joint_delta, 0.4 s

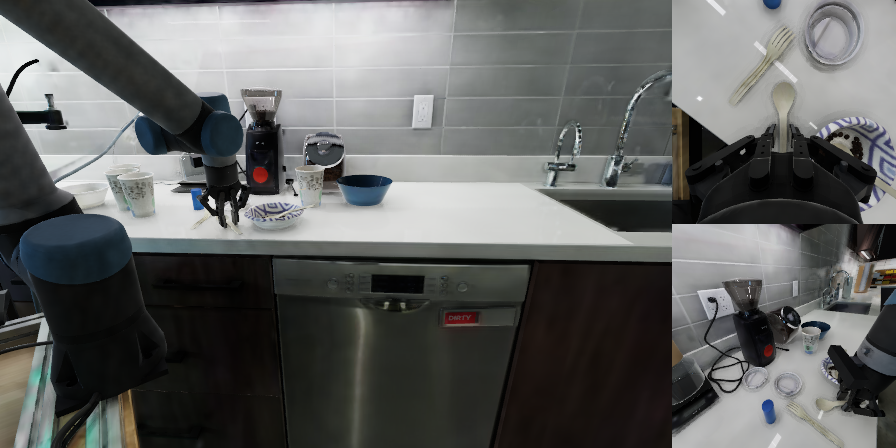R joints -160 -100 139 -137 -82 -74, 280 -282 23, 17 -7 -98, 6 -99 8, 22. Camera -548 -57 310, 78 -52 -35, -56 -83 -1

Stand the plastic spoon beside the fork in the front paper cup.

R500498500503500500478
